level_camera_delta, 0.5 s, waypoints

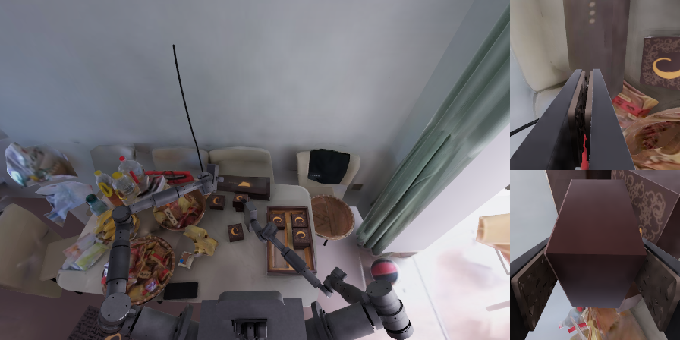R -83 1204 783, -37 31 88, -4 94 -34, 47. L -237 1075 871, 6 82 57, -8 57 -81, 1. Camera 1303, -1 75 66, 100 1 0

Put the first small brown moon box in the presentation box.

R500492500500500500484 L503501501500500500501
